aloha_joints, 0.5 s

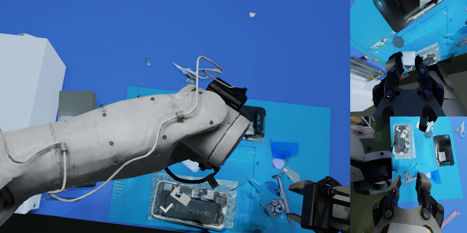R joints -114 6 81 -120 -46 -30 -1, 267 -209 88, 16 73 -66, 98 -21 0, 40. L joints 8 -85 5 -80 5 38 -76, 359 -40 69, -1 -1 -100, -60 -80 1, 30. Camera 227 4 885, 25 -1 -97, -2 -100 0
[0.137, -1.480, 0.086, -1.397, 0.092, 0.658, -1.326, 0.25, -1.991, 0.106, 1.408, -2.098, -0.801, -0.518, -0.025, 0.33]

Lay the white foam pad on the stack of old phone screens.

[-0.013, -1.212, 0.215, -1.575, 0.098, 0.084, -1.277, 0.19, -1.992, 0.103, 1.411, -2.099, -0.801, -0.518, -0.024, 0.33]
